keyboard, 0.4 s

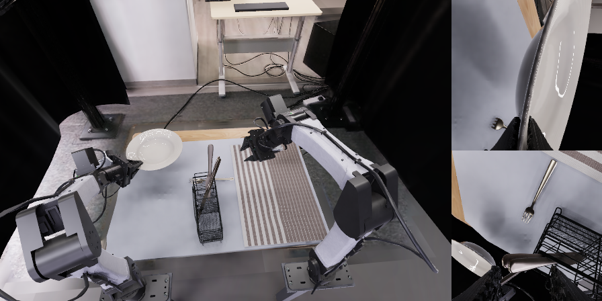R 62 604 474, -55 82 18, 33 41 -85, 37. L -322 672 486, 47 50 73, 29 -87 41, 7. Camera 815, -1 78 63, 100 1 0

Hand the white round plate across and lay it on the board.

R> a13 f37 w11 k7 e3 l2 z6 L> a19 f41 w2 e2 x7
